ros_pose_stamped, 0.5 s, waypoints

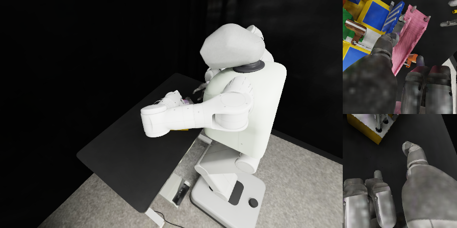R 316 -252 108, 50 71 -50, 53 21 82, 63, tips -55 -61 200, -53 -137 201, -24 -79 96, -4 -83 91, 16 -88 80. L 321 -64 158, 44 -75 -50, -90 -38 -22, 51, tips -49 65 200, -48 126 200, -25 76 100, -5 79 94, 14 83 85. Camera -22 656 935, 36 -57 -74, -84 -54 0
right_pose: {position: {x: 0.3157, y: -0.2517, z: 0.1079}, orientation: {x: 0.391, y: 0.773, z: 0.494, w: 0.073}}
right_gripper: {position: 0.0629}
right_thumb: {thumb_x: -0.0550, thumb_y: -0.0606, thumb_z: 0.2002}
right_index: {index_x: -0.0529, index_y: -0.1372, index_z: 0.2007}
right_middle: {middle_x: -0.0239, middle_y: -0.0786, middle_z: 0.0961}
right_ring: {ring_x: -0.0044, ring_y: -0.0827, ring_z: 0.0905}
right_little: {little_x: 0.0164, little_y: -0.0881, little_z: 0.0797}
left_pose: {position: {x: 0.3207, y: -0.0638, z: 0.1584}, orientation: {x: 0.692, y: -0.524, z: 0.459, w: 0.191}}
left_gripper: {position: 0.0512}
left_thumb: {thumb_x: -0.0493, thumb_y: 0.0648, thumb_z: 0.1996}
left_index: {index_x: -0.0481, index_y: 0.1256, index_z: 0.1995}
left_middle: {middle_x: -0.0249, middle_y: 0.0765, middle_z: 0.0995}
left_ring: {ring_x: -0.0047, ring_y: 0.0787, ring_z: 0.0942}
left_little: {little_x: 0.0141, little_y: 0.0825, little_z: 0.0846}

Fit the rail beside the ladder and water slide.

right_pose: {position: {x: 0.3165, y: -0.2883, z: 0.0897}, orientation: {x: 0.158, y: 0.908, z: 0.381, w: 0.068}}
right_gripper: {position: 0.0658}
right_thumb: {thumb_x: -0.0547, thumb_y: -0.0612, thumb_z: 0.2002}
right_index: {index_x: -0.0526, index_y: -0.1363, index_z: 0.2007}
right_ring: {ring_x: -0.0043, ring_y: -0.0825, ring_z: 0.0907}
right_little: {little_x: 0.0163, little_y: -0.0882, little_z: 0.0796}
left_pose: {position: {x: 0.3205, y: -0.0639, z: 0.1585}, orientation: {x: 0.692, y: -0.523, z: 0.459, w: 0.191}}
left_gripper: {position: 0.0540}
left_thumb: {thumb_x: -0.0489, thumb_y: 0.0655, thumb_z: 0.1995}
left_index: {index_x: -0.0478, index_y: 0.1248, index_z: 0.1994}
left_ring: {ring_x: -0.0048, ring_y: 0.0787, ring_z: 0.0941}
